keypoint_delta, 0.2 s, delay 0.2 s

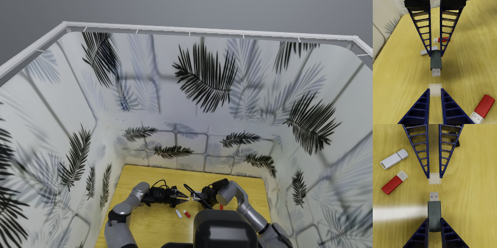R 92 1161 458, -52 83 20, 3 -21 98, 17. L 22 1173 465, 93 37 4, -3 21 -98, 17. Camera 1251, 1 73 68, 100 -2 0

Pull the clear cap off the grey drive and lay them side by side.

R502500502501496519501504487 L497501502501496518499503486
